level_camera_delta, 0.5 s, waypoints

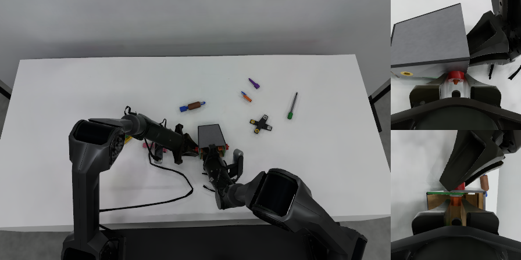R 20 912 294, -27 55 79, -3 -82 57, 14. L -21 919 299, 72 68 -14, 2 -22 -98, 20. Camera 954, -2 93 38, 100 2 0

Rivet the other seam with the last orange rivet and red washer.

R490494498502496501486 L513489496499507492480
